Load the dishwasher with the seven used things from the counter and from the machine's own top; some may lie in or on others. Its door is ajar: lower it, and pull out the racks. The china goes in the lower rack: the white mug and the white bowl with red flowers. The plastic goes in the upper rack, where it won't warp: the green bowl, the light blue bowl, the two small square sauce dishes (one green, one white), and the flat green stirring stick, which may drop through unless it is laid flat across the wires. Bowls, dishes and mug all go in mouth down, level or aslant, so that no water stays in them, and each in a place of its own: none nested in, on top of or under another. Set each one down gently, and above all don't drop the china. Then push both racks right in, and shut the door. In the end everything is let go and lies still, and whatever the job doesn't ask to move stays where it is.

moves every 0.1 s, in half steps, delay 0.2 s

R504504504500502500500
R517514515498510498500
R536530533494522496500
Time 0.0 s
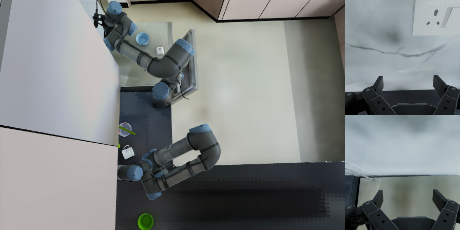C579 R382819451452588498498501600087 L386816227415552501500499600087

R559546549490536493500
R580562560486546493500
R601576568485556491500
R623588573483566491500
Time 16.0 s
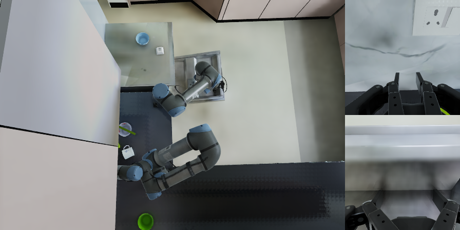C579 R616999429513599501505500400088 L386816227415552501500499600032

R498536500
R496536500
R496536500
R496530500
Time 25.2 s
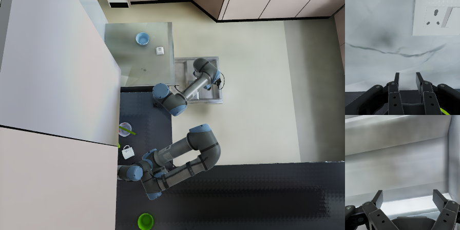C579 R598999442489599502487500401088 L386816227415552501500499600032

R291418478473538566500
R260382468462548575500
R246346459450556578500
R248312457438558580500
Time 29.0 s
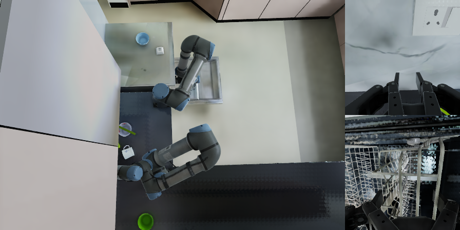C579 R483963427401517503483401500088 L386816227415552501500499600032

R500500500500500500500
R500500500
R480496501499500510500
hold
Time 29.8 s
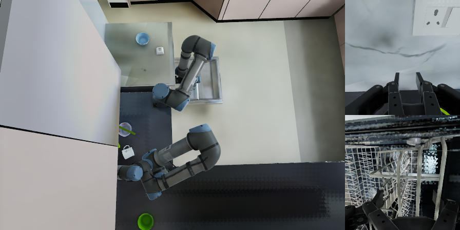C579 R484963427402518503482402500088 L386816227415552501500499600032

hold
R504500500502500498500
R508500501502500494500
R512500501503500492500
R514502501501500492500
R518502501501500492500
R520502501501500492500
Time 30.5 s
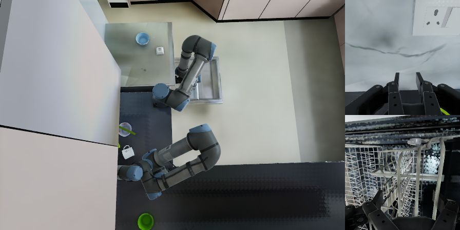C579 R485963427402521503479402499088 L386816227415552501500499600032

R524502502501498488500
R526504502501498488500
R530504502499500484500
R532504502501500486500
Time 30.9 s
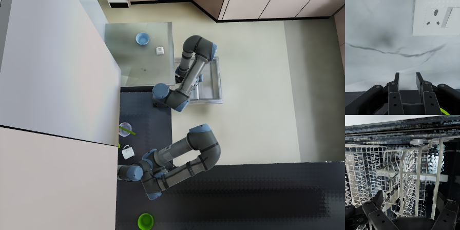C579 R489963427404527502473404498088 L386816227415552501500499600032

R526502502501500488500
R526502502501500490500
R528502502501500488500
R532504502501500488500
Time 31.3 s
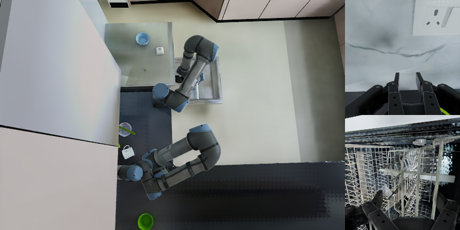C579 R494963427406535502465406498088 L386816227415552501500499600032

R532504502501498488500
R532504502501500488500
R534504503501500486500
R532504502501500488500
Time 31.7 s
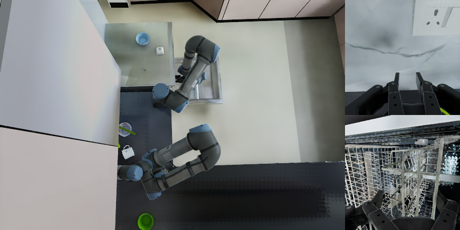C579 R499964427409541502459409498088 L386816227415552501500499600032

R532502500501498488500
R534502503501498488500
R536502503501500488500
R534502503499500488500
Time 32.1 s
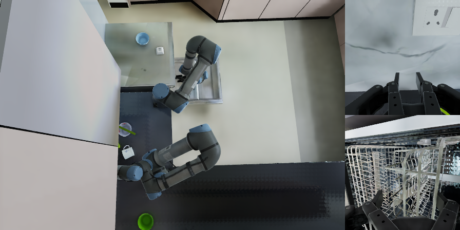C579 R505964428412548502452412498088 L386816227415552501500499600032

R536502503501500488500
R526502502501500492500
R526502502501500492500
R526502502501500492500
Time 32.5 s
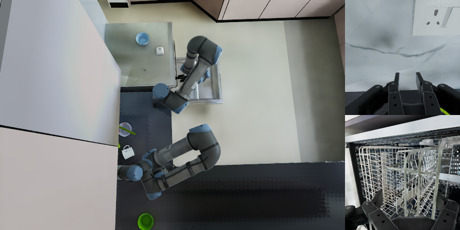C579 R511964428416554502446416498088 L386816227415552501500499600032

R536502503501498488500
R536502503501500488500
R536502503501498488500
R524502502501500492500
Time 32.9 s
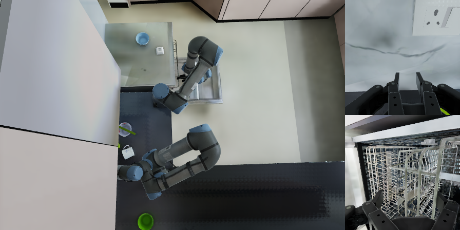C579 R515964428418558502442418497088 L386816227415552501500499600032

R524502502501498492500
R528502502501500490500
R536502503501500488500
R536502503501500488500
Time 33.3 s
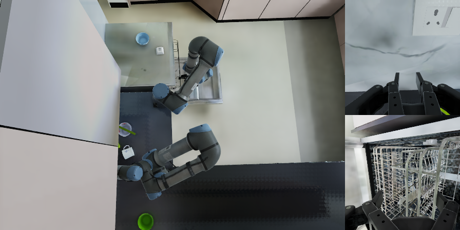C579 R520964428422563502437422497088 L386816227415552501500499600032

R536502503499500488500
R526502502501500492500
R526502502500500494500
R528500502500498494500
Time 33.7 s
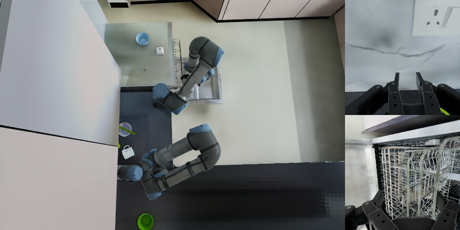C579 R526964428427568502432427497088 L386816227415552501500499600032

R536500503499498492500
R536500503501500492500
R532500502501500492500
R532500502501500492500
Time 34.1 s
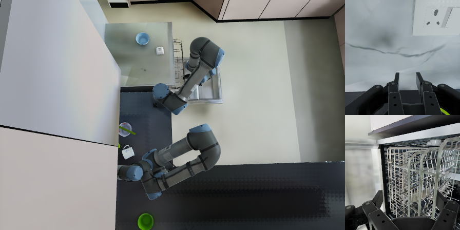C579 R531964428430571501429430497088 L386816227415552501500499600032

R534500503501498492500
R536500503501500492500
R536500503501500492500
R532500502501500492500
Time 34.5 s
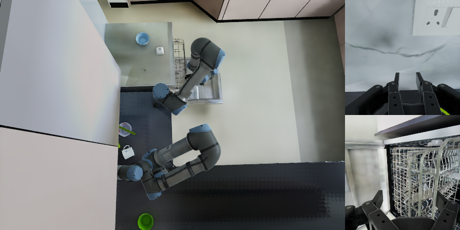C579 R537964429433574501426433497088 L386816227415552501500499600032

R534502505501500492500
R534502505500500494500
R538502505500500494500
R536500503500500494500
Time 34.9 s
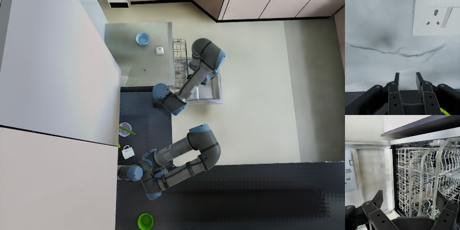C579 R543964429436577502423436497088 L386816227415552501500499600032

R532500502
R530500502
R532500502500498498500
R534500503
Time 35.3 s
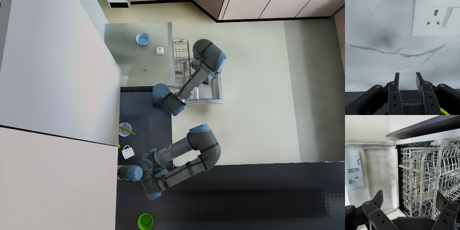C579 R549964429439579502421439497088 L386816227415552501500499600032

R536502503500500496500
R528502502
R528502502
R530502502
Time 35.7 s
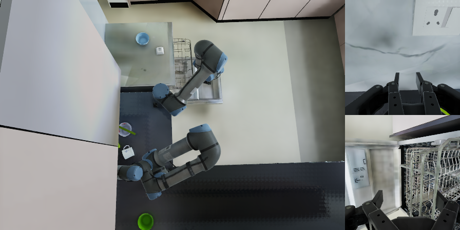C579 R554964430440580501420440496088 L386816227415552501500499600032

R534502503500498498500
R532502500
R526502500
R528502500500500498500
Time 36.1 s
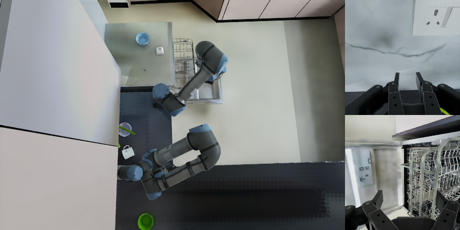C579 R560964430441581501420441496088 L386816227415552501500499600032

R526504500
R532504500
R532504500500500498500
R526504502
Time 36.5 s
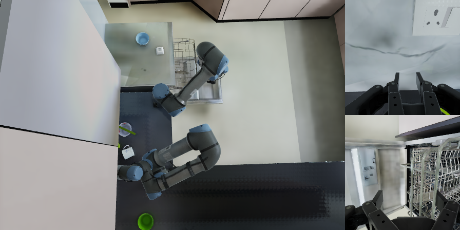C579 R565964430442581501419442496088 L386816227415552501500499600032

R526504502
R528504500
R534504501500500498500
R534504501
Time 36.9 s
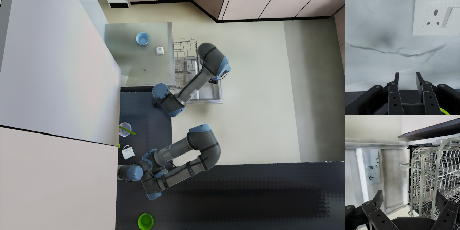C579 R570964430442582501418442496088 L386816227415552501500499600032

R526504500
R526504500500500498500
R526504500
R534504501498500496500
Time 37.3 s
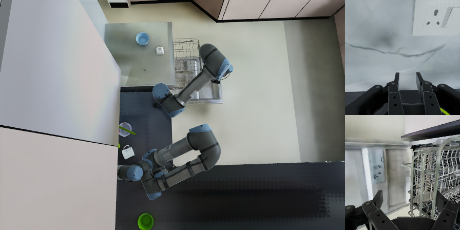C579 R576964431443582502418443496088 L386816227415552501500499600032

R534504501
R526504500
R526504502
R526502502
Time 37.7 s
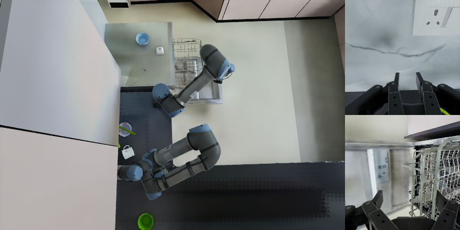C579 R581964431445583501417445496088 L386816227415552501500499600032

R532502500500500498500
R532504500
R526504500
R528504500500498498500
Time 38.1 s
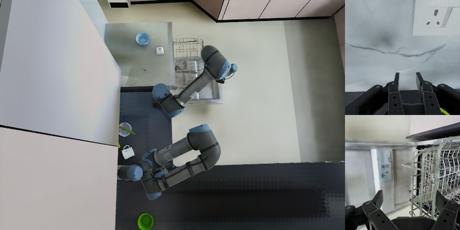C579 R586964431445584501416445496088 L386816227415552501500499600032

R526504500
R534504501
R532504500500500498500
R526504500
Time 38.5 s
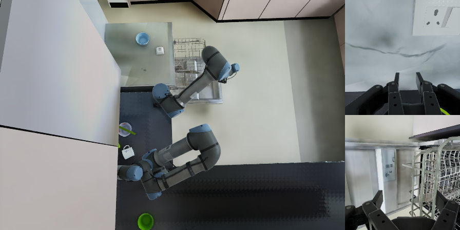C579 R591965431446584501416446496088 L386816227415552501500499600032

R524504500
R528504500
R534504501500500498500
R534504501
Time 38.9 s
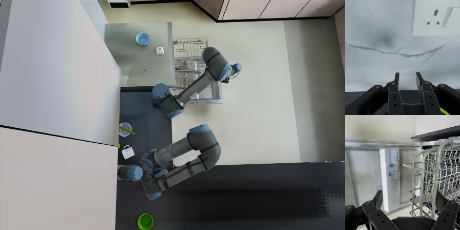C579 R597965432447585501415447496088 L386816227415552501500499600032

R526504500
R526504500500500498500
R526504500
R532504500
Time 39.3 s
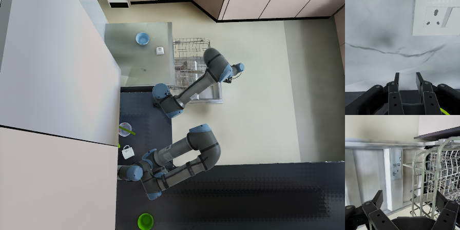C579 R602965432448585502415448496088 L386816227415552501500499600032

R532504500498500498500
R526504500
R518504499
R510504501
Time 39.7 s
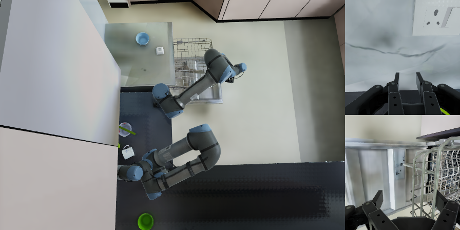C579 R608965432449586501414449496088 L386816227415552501500499600032

R502502500
R496500500
R500490500
R510478501
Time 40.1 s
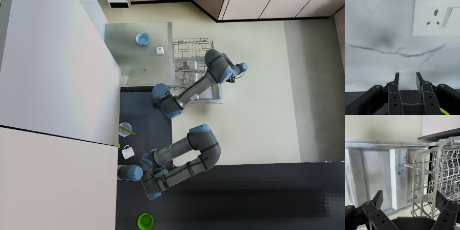C579 R610965432449586501414449496088 L386816227415552501500499600032

R516470501
R518470499
R518470501
R520470501
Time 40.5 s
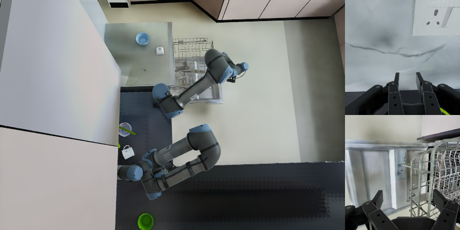C579 R611961432449586501414449496088 L386816227415552501500499600032

R520470501
R518470501
R518470501
R514478501
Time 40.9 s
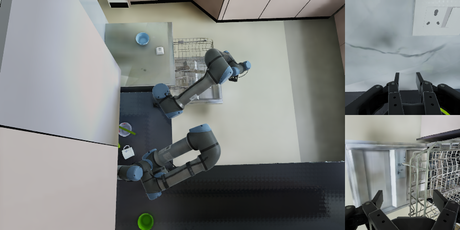C579 R614956432449586501414449496088 L386816227415552501500499600032

R510488501
R502496500
hold
hold
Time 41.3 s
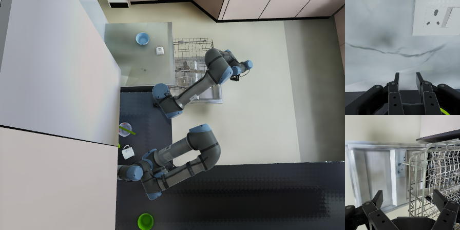C579 R616953432449586501414449496088 L386816227415552501500499600032

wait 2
R495490516504492498500
R476460552511472493500
R444422602519444487500
R409386644525418482500
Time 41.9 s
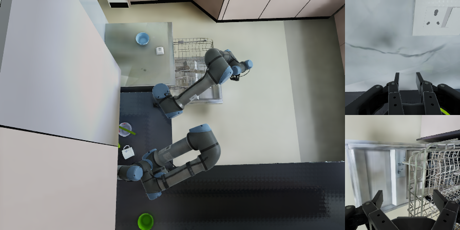C579 R615952433450587501414450493088 L386816227415552501500499600032

R378366661530400480500
R354358662532392480500
R343362643531394482500
R349378617529404484500
